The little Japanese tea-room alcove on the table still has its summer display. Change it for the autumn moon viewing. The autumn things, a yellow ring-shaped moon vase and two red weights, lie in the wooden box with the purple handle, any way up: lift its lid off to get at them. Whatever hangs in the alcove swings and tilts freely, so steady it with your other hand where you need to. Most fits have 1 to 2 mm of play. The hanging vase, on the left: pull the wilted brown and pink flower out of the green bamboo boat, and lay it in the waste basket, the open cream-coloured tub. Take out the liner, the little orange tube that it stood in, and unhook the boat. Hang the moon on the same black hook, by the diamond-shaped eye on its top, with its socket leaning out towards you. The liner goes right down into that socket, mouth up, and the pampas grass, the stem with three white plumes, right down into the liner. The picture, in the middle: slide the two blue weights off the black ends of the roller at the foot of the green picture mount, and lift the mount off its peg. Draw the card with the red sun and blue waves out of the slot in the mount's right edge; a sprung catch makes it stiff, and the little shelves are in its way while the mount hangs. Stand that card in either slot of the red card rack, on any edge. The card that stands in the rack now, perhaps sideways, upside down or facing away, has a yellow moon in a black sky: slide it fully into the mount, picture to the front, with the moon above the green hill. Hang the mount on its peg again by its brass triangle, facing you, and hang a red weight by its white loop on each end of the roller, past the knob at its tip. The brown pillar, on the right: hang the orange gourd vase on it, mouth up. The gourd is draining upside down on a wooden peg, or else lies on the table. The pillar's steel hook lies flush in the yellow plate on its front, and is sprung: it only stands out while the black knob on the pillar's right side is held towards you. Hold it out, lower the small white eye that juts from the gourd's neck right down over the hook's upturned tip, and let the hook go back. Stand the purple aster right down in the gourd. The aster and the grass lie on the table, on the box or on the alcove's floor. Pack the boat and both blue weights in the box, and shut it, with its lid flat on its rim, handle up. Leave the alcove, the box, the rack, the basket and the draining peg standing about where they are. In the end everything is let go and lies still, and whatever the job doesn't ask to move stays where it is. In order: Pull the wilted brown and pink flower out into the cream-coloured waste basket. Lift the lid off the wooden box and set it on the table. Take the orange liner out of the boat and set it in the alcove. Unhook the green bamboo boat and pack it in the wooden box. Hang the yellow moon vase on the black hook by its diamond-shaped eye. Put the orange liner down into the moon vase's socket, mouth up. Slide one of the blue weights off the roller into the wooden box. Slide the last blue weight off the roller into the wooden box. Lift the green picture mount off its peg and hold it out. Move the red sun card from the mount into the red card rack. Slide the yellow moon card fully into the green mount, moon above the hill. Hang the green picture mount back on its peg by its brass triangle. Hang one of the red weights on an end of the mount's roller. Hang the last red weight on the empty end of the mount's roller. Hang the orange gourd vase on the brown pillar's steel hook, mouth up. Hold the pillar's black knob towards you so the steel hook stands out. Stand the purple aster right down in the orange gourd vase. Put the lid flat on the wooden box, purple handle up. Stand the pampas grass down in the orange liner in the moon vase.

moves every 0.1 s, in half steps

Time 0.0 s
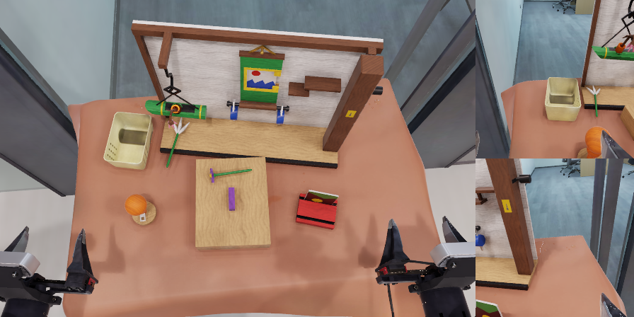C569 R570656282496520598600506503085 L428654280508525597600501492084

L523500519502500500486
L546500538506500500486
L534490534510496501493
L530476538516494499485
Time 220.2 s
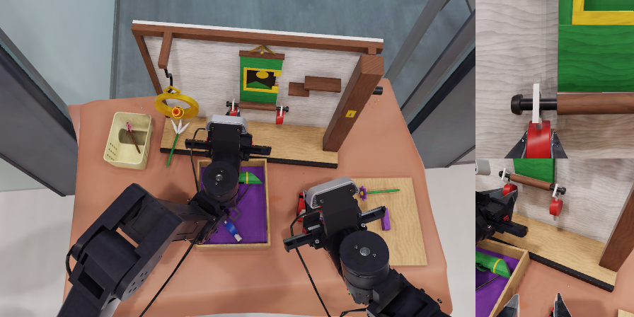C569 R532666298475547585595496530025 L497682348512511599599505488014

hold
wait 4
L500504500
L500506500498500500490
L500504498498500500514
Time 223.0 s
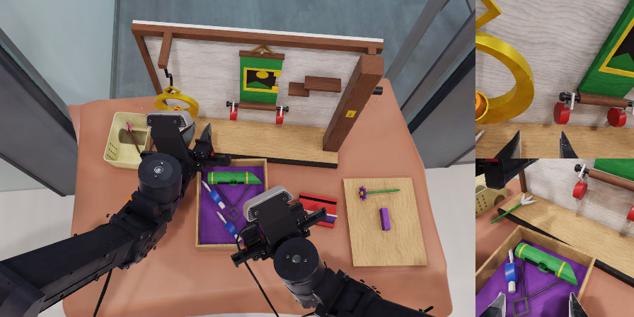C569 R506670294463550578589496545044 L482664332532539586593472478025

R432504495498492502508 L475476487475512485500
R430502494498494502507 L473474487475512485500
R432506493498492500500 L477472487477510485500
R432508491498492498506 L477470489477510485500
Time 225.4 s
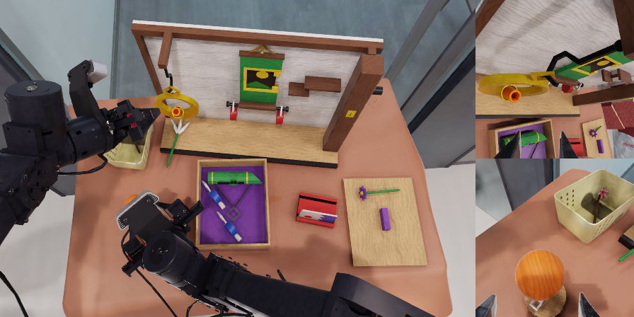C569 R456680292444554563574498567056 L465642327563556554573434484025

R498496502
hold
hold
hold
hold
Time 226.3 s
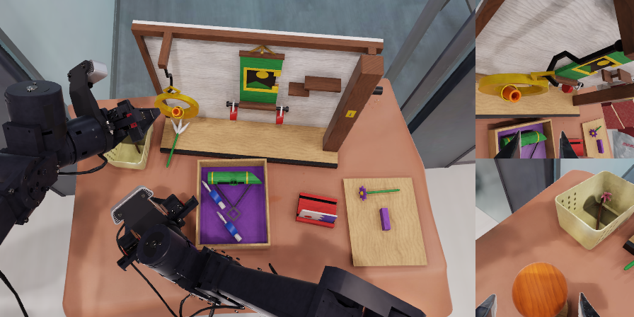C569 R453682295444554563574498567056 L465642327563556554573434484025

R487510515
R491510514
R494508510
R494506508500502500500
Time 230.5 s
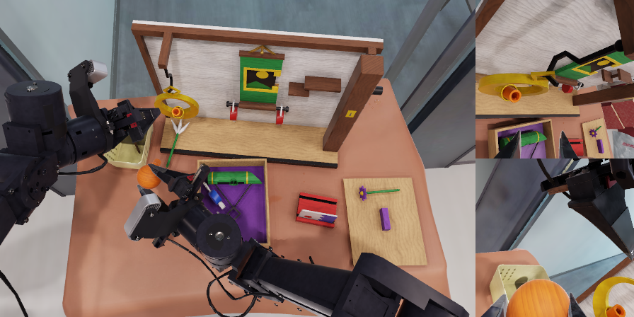C569 R463658303431508572553437558042 L465642327563556554573434484025

R520476505542484492490
R518482503543484490490
R518484503543484490490
R520484503543484490490
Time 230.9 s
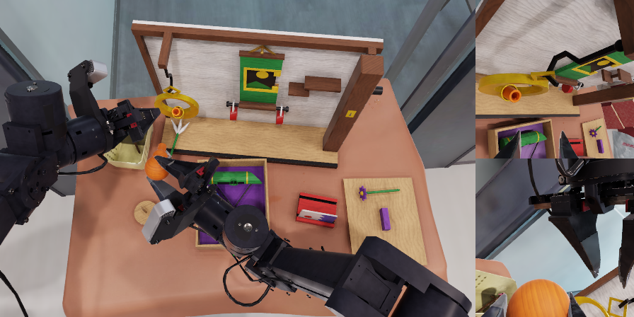C569 R467653305425493566545422544042 L465642327563556554573434484025

R520484503543484490490
R520484503543486490490 L499498488497506490505
R520488501543486490490 L499496474491512478505
R520488501543484490490 L500494464487516471509
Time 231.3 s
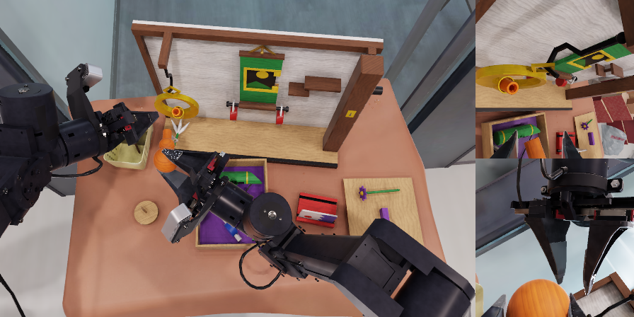C569 R472649307419481555538411525042 L464642324570553549566427484031

R520488503543484488490 L504488462490518469507
R520488503543484488490 L506488460490518469509
R520488503543486490490 L508490460490518469506
R510496499526490493490 L507492474495512480500
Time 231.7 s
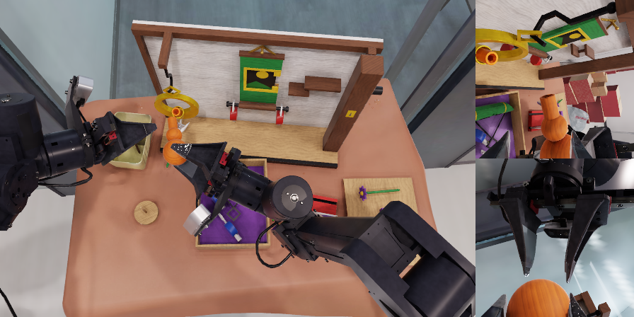C569 R476646309413473542531405505042 L464641318583542538550415485041

R508498498524490493490 L511492481495510482500
R510498501524490493490 L513492481495510480500
R514498505524492493490 L513494479495512480500
R508502502516496495490 L507496486497508488500
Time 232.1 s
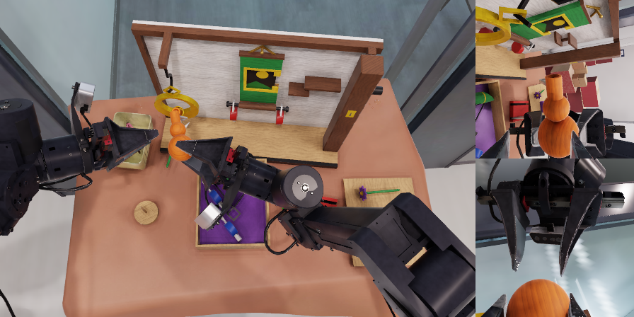C569 R478644310411470533529405492042 L466640315589533532539409485041

R500508498506496496490 L510498495497506488500
R498510498 L514502497495506486500
R500510500 L516504497495508486500
R500512500 L518502495495510486500
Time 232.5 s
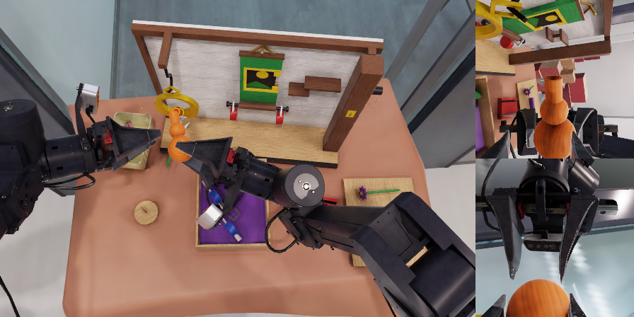C569 R478643309410470532528405491042 L467640315592528529533406486041

R500510502 L514500495497508488500
R500508502 L508500496498504494500
R500506500 L504500496
L502500496
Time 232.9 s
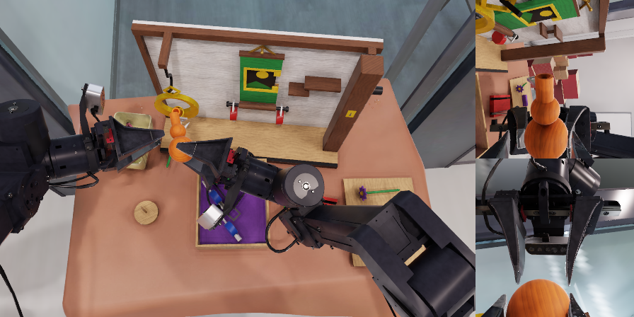C569 R478645310410471532528404491042 L469640315594524526528405487041

hold
L502502496
hold
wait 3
L514502505500502500500
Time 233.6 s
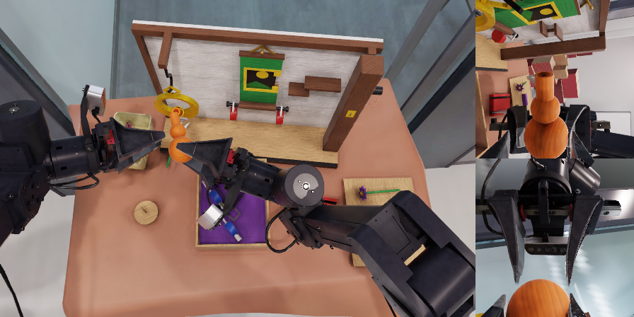C569 R478645310410471532528404491042 L469640314594524526528405487041

L524504507498504498500
L523506511
L517504513500502500500
L515502513
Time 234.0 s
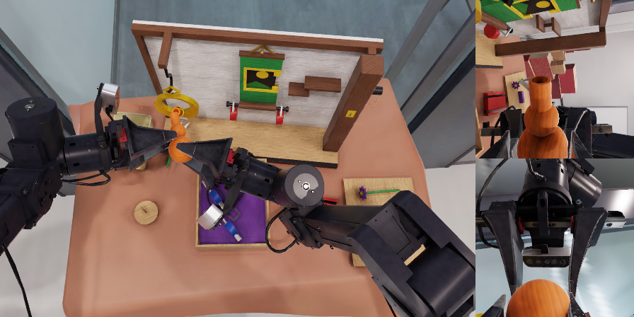C569 R478645310410471532528404491042 L474641315595523522526404487041

L513502511
L509504510
L507504512500498502500
L509504514
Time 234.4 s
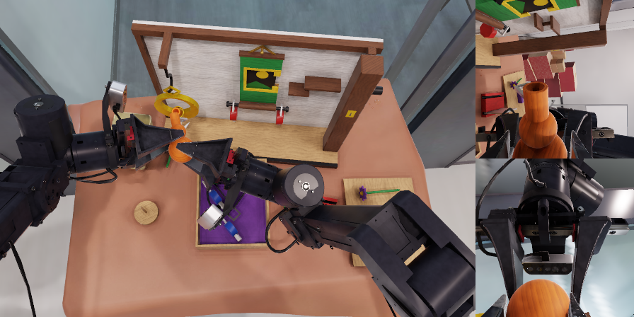C569 R478645310410471532528404491042 L476642315595522521525404487041

L507504512498498500500
L503504510
L500502508500498502460
L500502506500498502460
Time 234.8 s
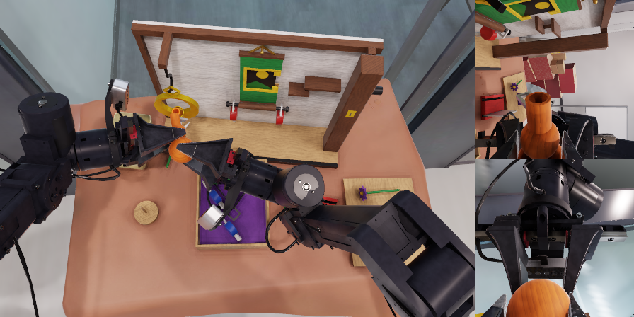C569 R478645309410471531528404491042 L476642317595523521526404487027

L502502502500500502472
L504502500500502500475
L504502500500502500475
L504502498500500500475
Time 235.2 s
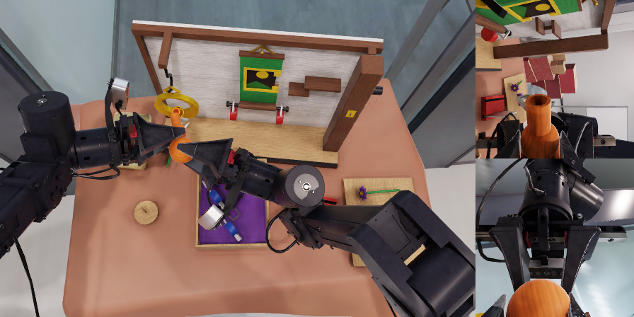C569 R478645310410471532528404491042 L476642317595523521526404487026

hold
hold
hold
hold
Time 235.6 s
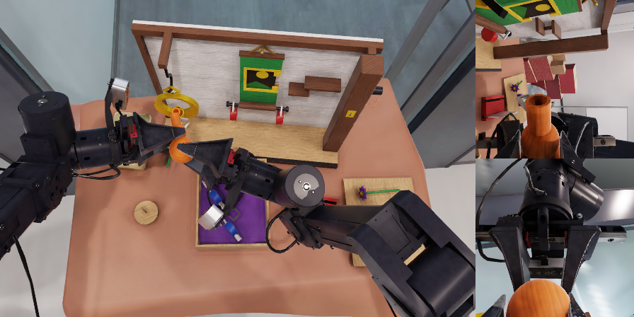C569 R478645310410471532528404491042 L477642317595523522526404487026

R500498502500500500514
R500498502500500500514
R500498500500500500511
L490498507
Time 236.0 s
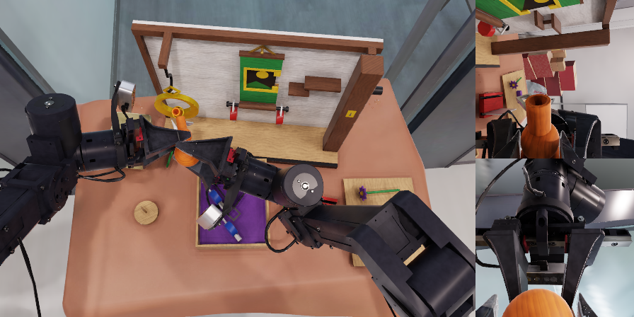C569 R478645310410471531528404491054 L479643316595523520525404487026

L490498507
L494498504
L496498502
L498498502
hold
R518504495
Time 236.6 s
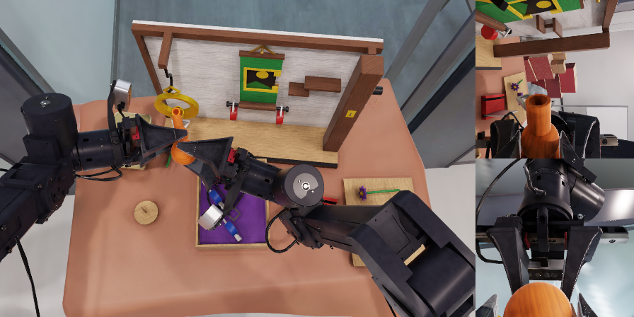C569 R479645309410472532527404492054 L477643317595523521526404488026

R537510490
R547510486
R547508482
R557506487500502498495 L522504501512498505490
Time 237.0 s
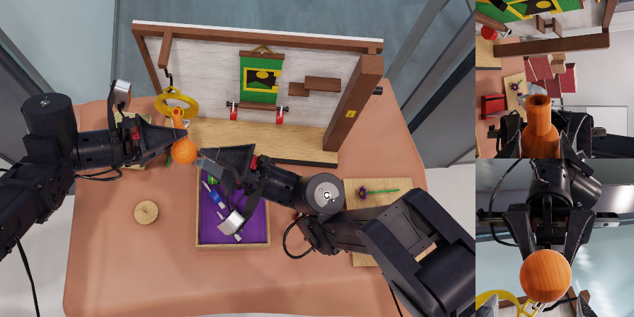C569 R488648308410473534526404492053 L478643317595523522526404487026

R567506491498506494495 L542508500524496509490
R558502497500506494500 L544510500523494511490
R558502503500506494494 L538508504522492509490
R562502505498506492494 L536510504524492509490
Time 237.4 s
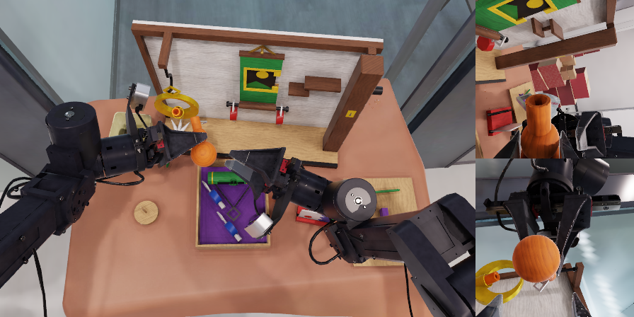C569 R499649308411476538523403493047 L485644316593526526532408476026

R572502510497508490500 L542510502525492511490
R546504506496504492500 L528506503518494507490
R544506508496504492494 L526506505518494507490
R554506511495504490494 L532508506522492509490
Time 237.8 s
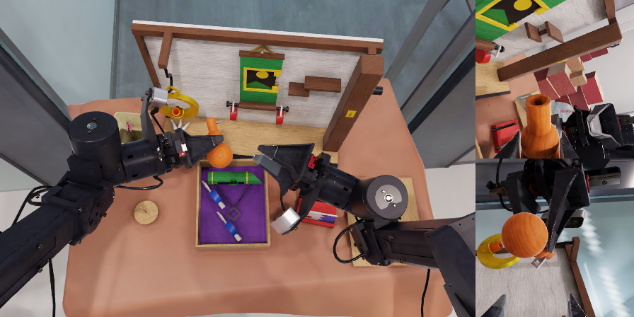C569 R510648310412481544518402494042 L491645316591527532538414466026

R571504520495508488500 L542512502524492509490
R544506510494504492500 L528512503516494507490
R542508508494504492493 L526512505516494507490
R553506513493504490494 L532512506520492509490
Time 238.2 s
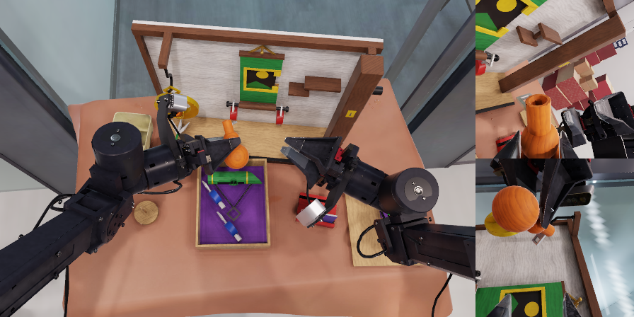C569 R523647313414488550512401495035 L499646316588527539544421456026

R571502522493508488500 L542514502523492511490
R544506510494504492500 L526510503518494507490
R542506510494502492495 L526510505518492507490
R553504515495504490495 L534512506520492509490
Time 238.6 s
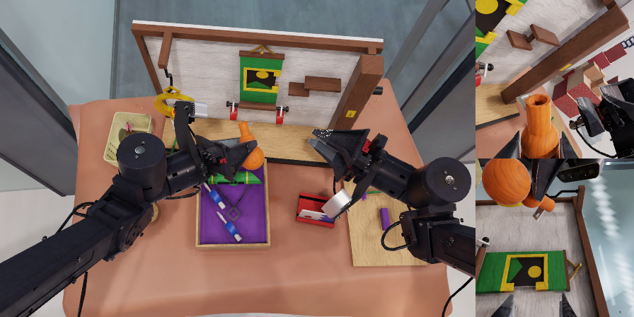C569 R534646317417494555506400498030 L505648316585527545549430449026

R569502520495508490500 L542514502524492509490
R544504510494504492500 L526508503518494507490
R544504510494502492500 L526504507518492507490
R555502515494504492500 L532508506522492507490
